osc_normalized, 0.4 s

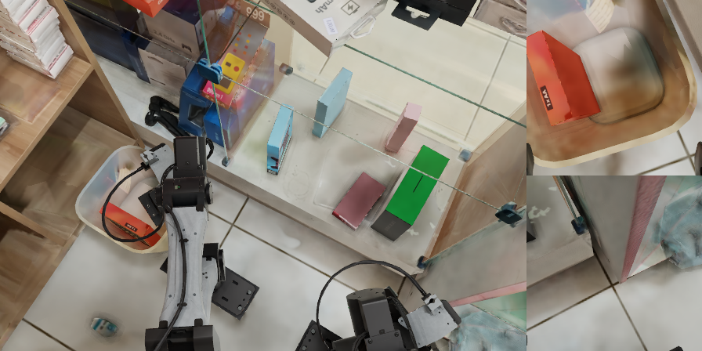R 107 -206 191, 58 -26 -77, -41 -91 -1, 98. L 96 320 119, 3 52 -86, 93 -33 -17, 88. Camera -73 -11 1065, 30 18 -94, 51 -86 0

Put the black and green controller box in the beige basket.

[-0.046, -0.043, -0.063, 0.001, 0.044, -0.045, -1.00, 0.218, -0.428, 0.146, 0.085, -0.057, -0.383, -0.80]
